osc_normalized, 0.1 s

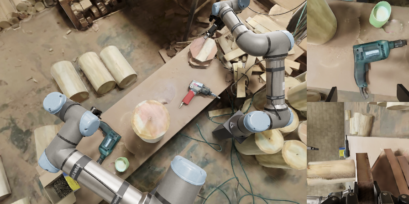R 601 -560 103, -5 98 -21, 1 -21 -98, 25. L 537 363 323, -17 -3 -99, -15 99 0, 87. Camera 247 224 1224, 20 -17 -96, -65 -76 0

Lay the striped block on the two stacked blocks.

[-0.001, 0.000, -0.014, 0.000, 0.000, 0.000, 0.89, 0.000, 0.000, 0.000, 0.000, 0.000, 0.000, -1.00]
